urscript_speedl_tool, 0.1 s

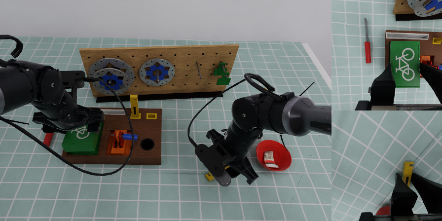R 153 536 247, -9 99 -8, -54 2 84, 33. L -188 466 319, 5 96 28, 100 -5 1, 70. Camera 551, 2 78 63, 100 -3 0

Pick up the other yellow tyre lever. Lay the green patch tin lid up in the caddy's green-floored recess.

speedl(in_tool([0.004, -0.012, -0.008, 0.02, -0.68, 0.03]), a=5) # right
rq_move(171) # right
speedl(in_tool([0.000, 0.000, 0.000, 0.00, 0.00, 0.00]), a=5) # left
rq_move(180) # left
